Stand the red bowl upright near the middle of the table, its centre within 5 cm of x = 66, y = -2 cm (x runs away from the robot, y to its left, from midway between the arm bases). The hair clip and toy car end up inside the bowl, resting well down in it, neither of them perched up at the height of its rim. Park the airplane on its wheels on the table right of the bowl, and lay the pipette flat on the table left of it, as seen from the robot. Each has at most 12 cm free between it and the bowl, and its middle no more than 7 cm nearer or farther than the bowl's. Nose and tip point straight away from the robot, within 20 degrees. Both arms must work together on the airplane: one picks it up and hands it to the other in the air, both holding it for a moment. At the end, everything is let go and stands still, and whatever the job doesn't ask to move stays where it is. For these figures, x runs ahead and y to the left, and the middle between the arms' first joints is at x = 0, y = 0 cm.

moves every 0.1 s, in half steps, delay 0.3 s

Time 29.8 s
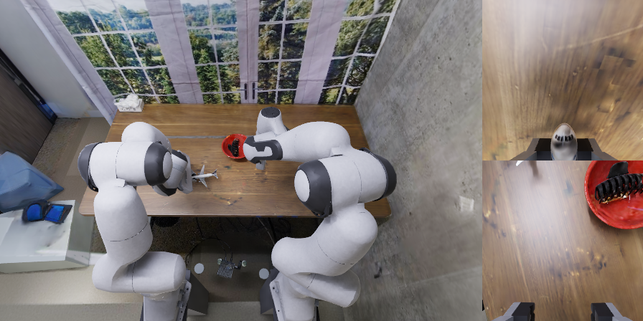C557 R527738410499600500524500597042e557621316 L445771401552585510481500598015e430632333

hold
hold
hold
L522492507500508500500
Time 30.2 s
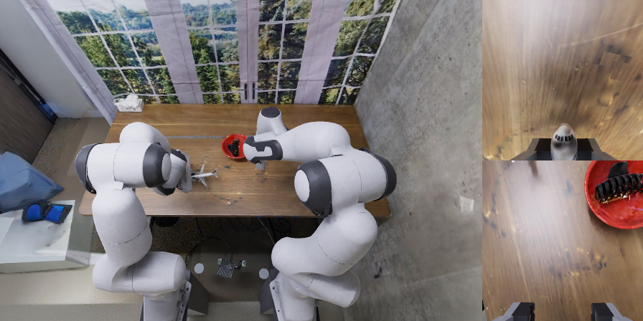C557 R527738410499600500524500597042e557621316 L445769400552585509481500598015e431631331

L547484515500514500500
L582472527500522500500
L596466530500528500500
R470502500 L602464532500530500500
R438506498 L600464534498530500500
R398512500 L594470533498528500500
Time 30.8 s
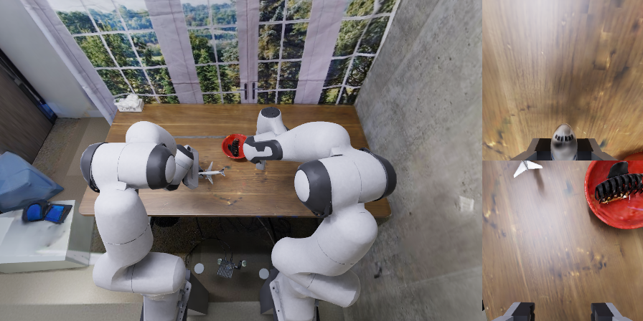C557 R527738410499600500524500597042e557621317 L457765404553585503494500600015e434631331

R386514501 L588472531498526500500
R412512505 L563480522500518500500
R442508505 L543486516500514500500
R482504505 L516494507500506500500
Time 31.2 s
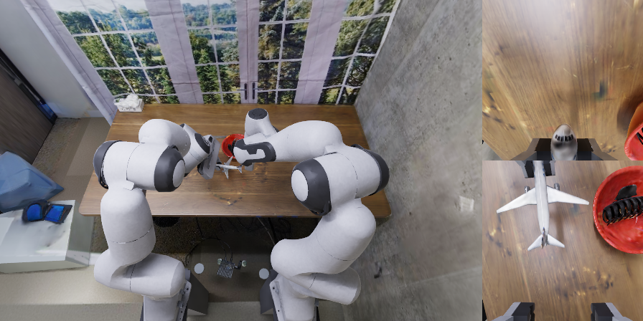C557 R512739409499600500524500597042e555622319 L478758410553585491516500599015e439632332

R494504504 L504498504
hold
hold
hold
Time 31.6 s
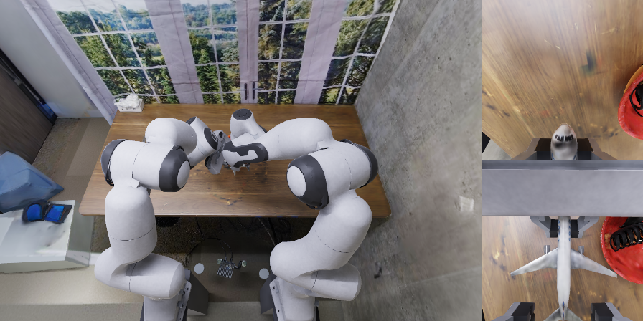C557 R501740409499600500524500597042e554625324 L486755413552585487524500597015e442634333

hold
R500524500
R500544500
R498564500
R498566502
R500548502
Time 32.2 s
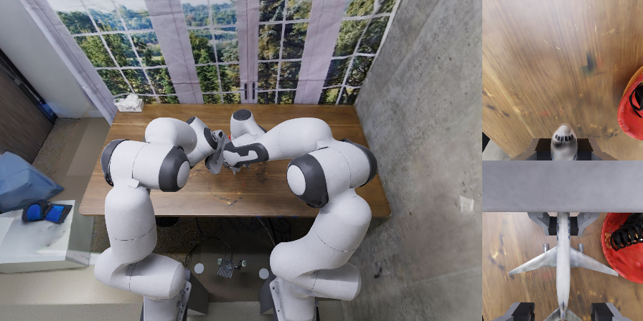C557 R501743409500600500524500597042e554626326 L486755413552585487524500597015e442634333

R498532502
R500512504500500498495
R500504502500500500495
R500500502500500500491
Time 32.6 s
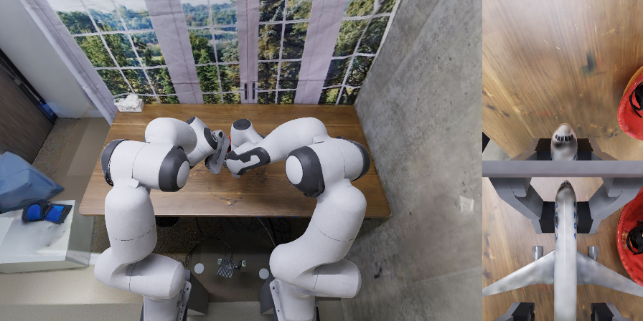C557 R501755409499600500524500597042e554631333 L486755413552585487524500597015e442634333

R500498500500500500491
R500498500500500500495
R500498500500500500491
R500500500500500500491
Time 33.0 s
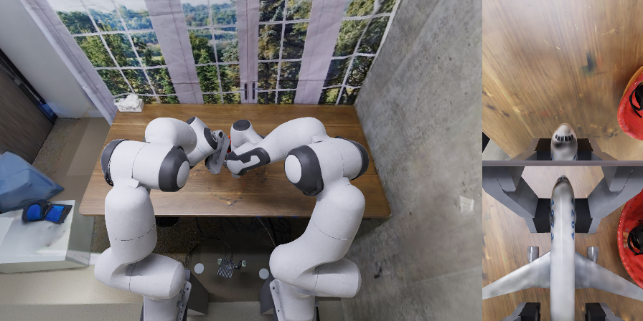C557 R501756409500600500524500597027e554632334 L486755413552585487524500597015e442634333

R500500498500500500495
R500500498500500500493
R500500498500500500495
R500500500500500500495
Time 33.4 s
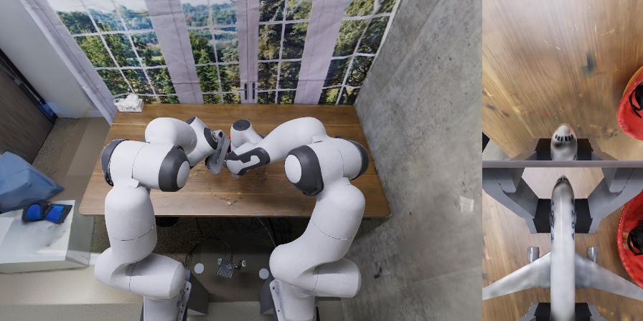C557 R501756409500600500524500597016e554632334 L486755413552585487524500597016e442634333

R500500500500500500506
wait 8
L500500500500500500530
L500500500500500500530
L500500500500500500521
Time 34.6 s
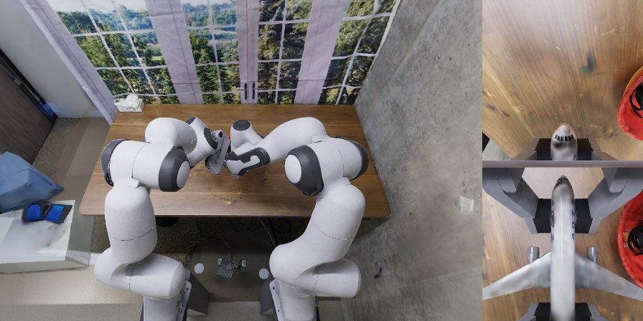C557 R501756409500600500524500597016e554632334 L486755413552585487524500597015e442634333

hold
hold
hold
hold
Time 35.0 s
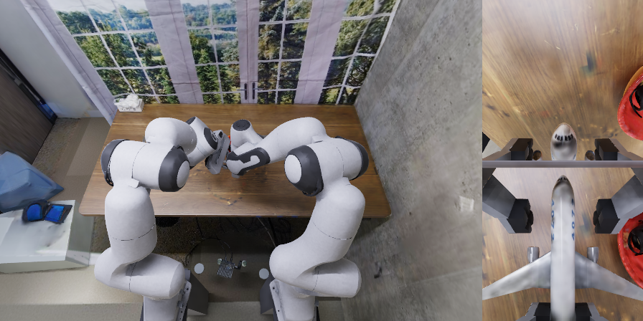C557 R501756409500600500524500597016e554632334 L486755413552585487524500597046e442634333

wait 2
L482474503
L466448508
L420440505500498504500
L388454499500496508500
R530500498500506500500 L369486490501494512500
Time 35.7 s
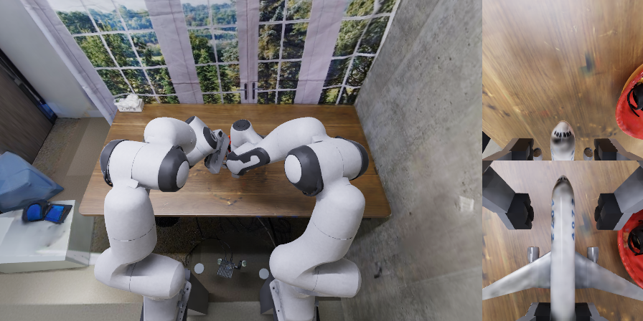C557 R501756409500600500524500597016e554632334 L484752414552585487524499597045e441633332

R558502497500510500500 L371498488501494512500
R584508523500536500500 L373506487501494512500
R581514547502558502500 L371504490503494510500
R572518568500566500500 L369500490503492510495
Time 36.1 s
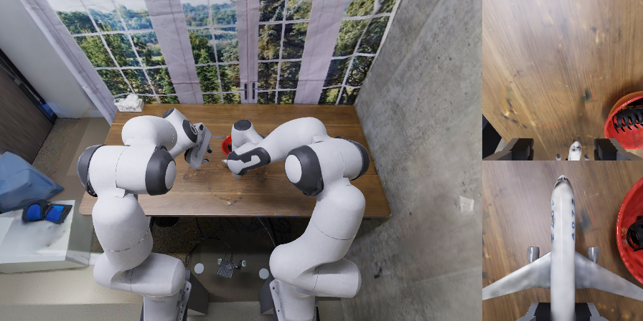C557 R505756409500600499527501596016e555632334 L461745414547588490521500598045e434627325

R566520566500566500500 L371502488503492512495
R564520566500566500500 L371504488501494512500
R566518568500568500500 L371504492501494512500
R568522568498568500500 L369502492501494512500
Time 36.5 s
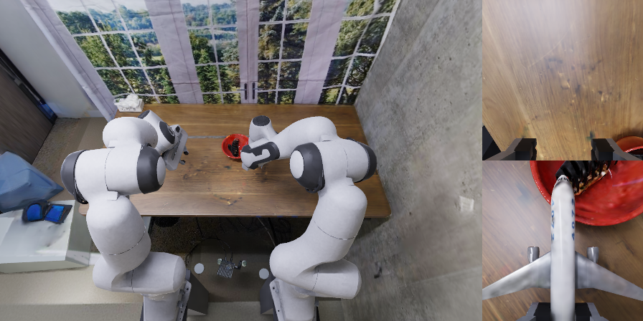C557 R522758419500600500564500577016e559633336 L433746412540591494515500599038e428625323

R566526568498566498500 L371502494501494512500
R564540566500564498500 L371504492501494512500
R562552562500562500500 L371504494501494510500
R534568538500536500500 L369504494501494510496
